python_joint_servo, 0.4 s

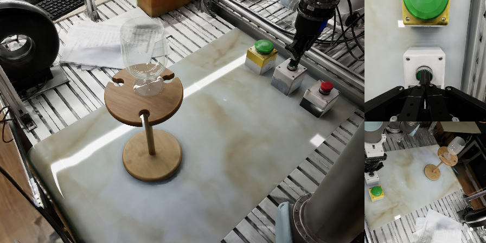R joints -47 -84 100 -105 -91 -44, 430 -302 100, 0 0 -100, -2 -100 0, 1. Camera 130 396 709, 45 -40 -80, -65 -76 1
arm.servo_j([-0.815, -1.462, 1.742, -1.840, -1.580, -0.769])
arm.gripper.move(0.001)

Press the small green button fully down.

arm.servo_j([-0.815, -1.459, 1.751, -1.854, -1.580, -0.769])
arm.gripper.move(0.000)
